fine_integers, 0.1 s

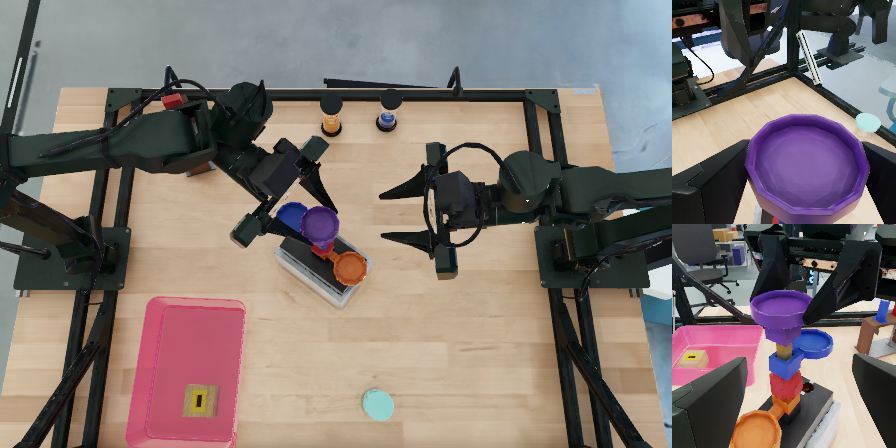R -5 -80 288, -1 97 -25, 100 1 0, 54. L -14 20 279, -54 -75 -38, -81 59 0, 56. Camera -226 -8 932, 31 0 -95, 0 -100 -1
-503,-8039,28821,-13772,-13997,-10759,5428,-1449,2033,27872,9119,-17990,6114,5592

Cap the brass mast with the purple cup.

-503,-8029,28806,-13781,-14007,-10751,5450,-1445,2025,27550,9086,-18002,6121,1504
